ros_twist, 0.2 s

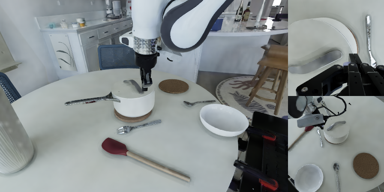R 582 62 168, 18 -18 -97, -67 70 -26, 3. Camera 281 493 445, 50 -70 -51, -82 -57 -2

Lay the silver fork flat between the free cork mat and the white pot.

twist: {linear: {x: 0.009, y: 0.043, z: -0.011}, angular: {x: 0.08, y: 0.00, z: -0.62}}
gripper: {position: 0.032}
